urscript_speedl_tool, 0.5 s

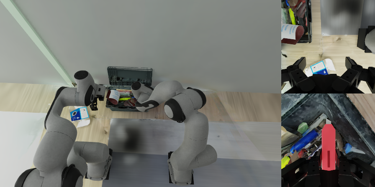R 2 1239 580, 12 99 11, 76 -2 -65, 28. L -300 961 433, 0 100 -3, -4 -3 -100, 85. Camera 1357, 0 88 47, 100 1 0

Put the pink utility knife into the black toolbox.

speedl(in_tool([-0.005, 0.001, 0.030, 0.00, 0.01, 0.00]), a=5) # right
rq_move(255) # right
speedl(in_tool([0.000, 0.000, 0.000, 0.00, 0.00, 0.00]), a=5) # left
rq_move(0) # left
